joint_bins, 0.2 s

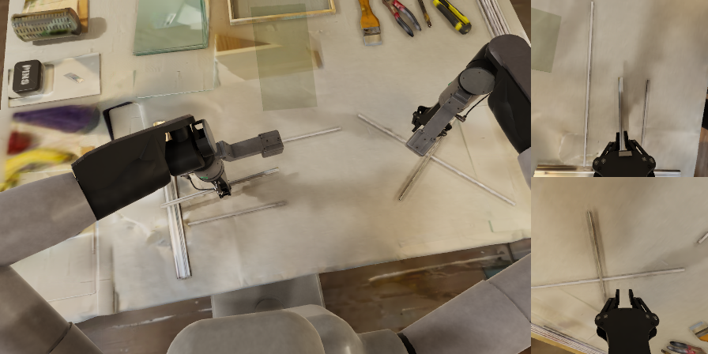R joints 125 63 -138 -72 13 -36 79, 433 -463 46, 1 -1 -100, 79 61 0, 21. L joints -121 25 121 -103 -83 59 -31, 375 44 47, 1 -10 -100, -99 -15 1, 10. Camera 154 -23 796, 29 -4 -96, -16 -99 -1

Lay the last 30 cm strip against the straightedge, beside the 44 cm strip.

128 132 127 133 122 117 126 75 128 118 128 133 125 126 127 0
